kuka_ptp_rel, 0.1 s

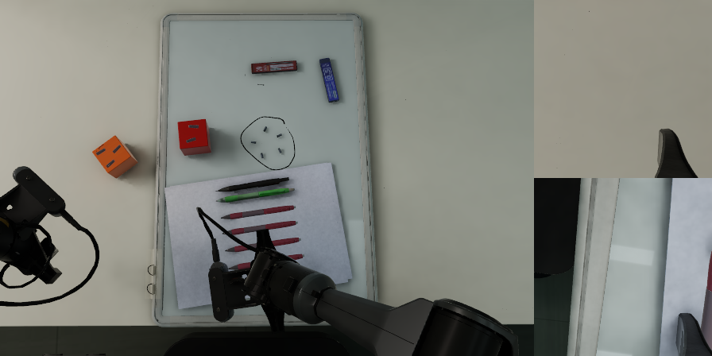R joints 62 115 -55 -2 36 -35, 151 -30 33, 0 -1 -100, 99 11 0, 20. L joints 9 85 -40 -5 50 54, 223 324 124, -1 -1 -100, -69 -73 1, 40. Camera 164 -17 865, 19 -2 -98, -4 -100 1

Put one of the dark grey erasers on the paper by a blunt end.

R: PTP_REL {A1 -0.15, A2 -1.60, A3 -0.67, A4 -0.01, A5 2.23, A6 0.78}
R: GRIP(21.5)
L: GRIP(39.7)
